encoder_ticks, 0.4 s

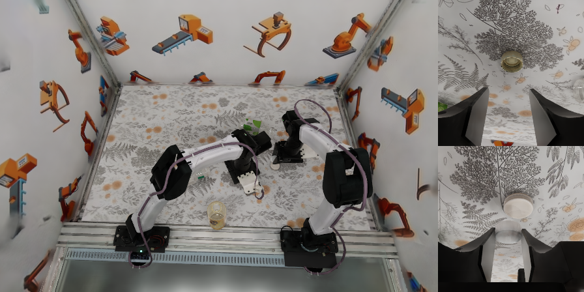R joints 11 101 68 -55 -1 101, 313 -209 50, 3 2 -100, -100 -1 -3, 32. L joints -57 127 108 -69 -1 100, 271 -47 59, 1 -3 -100, -41 91 -3, 52. Camera -135 6 942, 49 2 -87, 3 -100 -1
2178,3199,2824,1424,2033,3199,32,1396,3492,3272,1261,2031,3187,52

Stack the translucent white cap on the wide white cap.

2177,3203,2818,1403,2041,3206,27,1388,3505,3276,1242,2026,3191,53
